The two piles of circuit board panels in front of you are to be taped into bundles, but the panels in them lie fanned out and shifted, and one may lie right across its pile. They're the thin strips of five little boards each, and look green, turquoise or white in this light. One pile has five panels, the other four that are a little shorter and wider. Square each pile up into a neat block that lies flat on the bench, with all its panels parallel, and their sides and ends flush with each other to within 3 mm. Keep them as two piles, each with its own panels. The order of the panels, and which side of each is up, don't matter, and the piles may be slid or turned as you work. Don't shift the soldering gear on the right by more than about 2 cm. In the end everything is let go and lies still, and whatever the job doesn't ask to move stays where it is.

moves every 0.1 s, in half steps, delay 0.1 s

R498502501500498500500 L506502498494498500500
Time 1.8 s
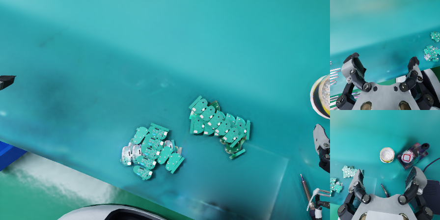C580 R575693273519558579597502476121e546683155 L426684308548558566580503439120e390671191

R494502500497494499500 L514504497487496501500
R487506501495488498500 L535506495472494500500
R482508503494484496500 L548510492457490499500
R475514501490476495495 L569510491439488498495e451494641
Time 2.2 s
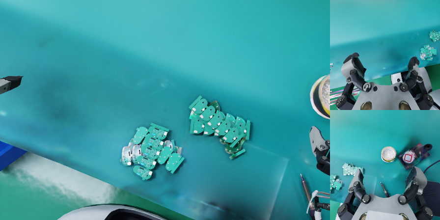C580 R573694273515560579598500481121e548683155 L429687307544570557583493445120e388671199

R468516501488470496495 L581514488422486498495e379426694
R467518502487466494495 L586522484409486503495
R463522504486464492500 L583534481396482508500e435344739
R463524504485464493500 L576538486398476513500e512372703
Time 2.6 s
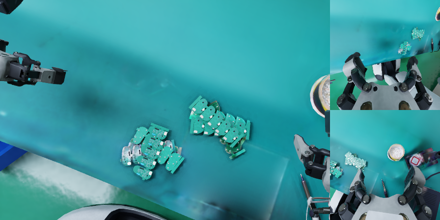C580 R566698273499567575600496505115e554681156 L448692302545588513586461467115e374659234

R462526502485464493500 L581536493402470512500e564408666
R463528504486464492500e553480520 L590536495413466512500e591450626
R460532502486462492500e556476523 L594540498426462513500e605482588
R464536501485462493495 L595544491449462513495
